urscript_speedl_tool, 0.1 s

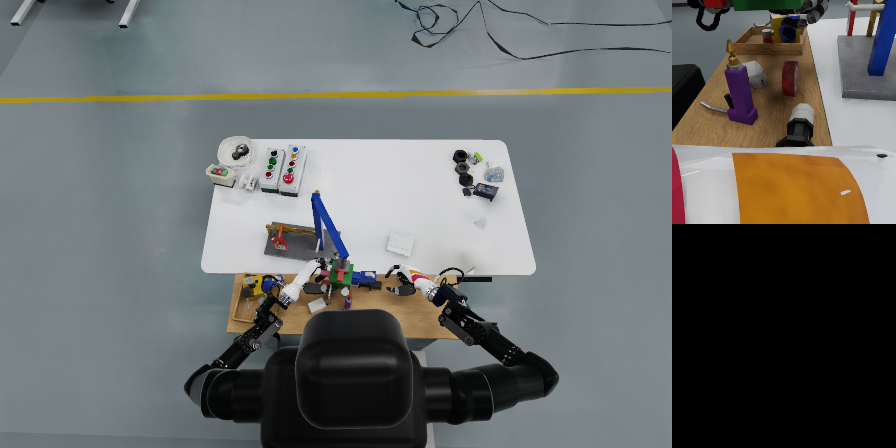R 164 1167 357, -94 35 -4, -2 5 100, 32, tips -71 110 181, -80 171 201, -69 120 144, -87 119 134, -108 124 126. L -3 1079 347, 97 -16 -18, 18 -2 98, 64, tips -1 129 174, 1 212 182, 17 144 132, 32 153 122, 53 161 116. Camera 1237, 0 90 44, 100 1 0

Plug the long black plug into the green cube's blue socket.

speedl(in_tool([-0.033, 0.006, 0.007, 0.00, -0.04, 0.07]), a=5) # right
rq_move(154) # right
set_thumb([0.000, 0.000, 0.000]) # right
set_index([0.000, 0.000, 0.000]) # right
set_middle([0.000, 0.000, 0.000]) # right
set_ring([0.000, 0.000, 0.000]) # right
set_little([0.000, 0.000, 0.000]) # right
speedl(in_tool([0.000, 0.000, 0.000, 0.00, 0.00, 0.00]), a=5) # left
rq_move(124) # left
set_thumb([0.000, 0.000, 0.000]) # left
set_index([0.000, 0.000, 0.000]) # left
set_middle([0.000, 0.000, 0.000]) # left
set_ring([0.000, 0.000, 0.000]) # left
set_little([0.000, 0.000, 0.000]) # left
